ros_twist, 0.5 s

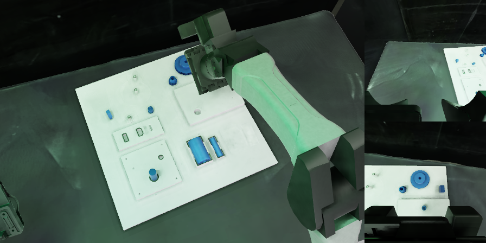R 534 -195 69, 53 2 -85, 9 -100 3, 34. L 340 254 222, 76 1 -66, 1 -100 0, 73. Camera 157 -8 767, 40 -13 -91, -31 -95 0

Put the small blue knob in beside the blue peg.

right_twist: {linear: {x: -0.001, y: 0.000, z: -0.001}, angular: {x: 0.00, y: 0.00, z: 0.00}}
right_gripper: {position: 0.034}
left_twist: {linear: {x: 0.000, y: 0.000, z: 0.000}, angular: {x: 0.00, y: 0.00, z: 0.00}}
left_gripper: {position: 0.073}
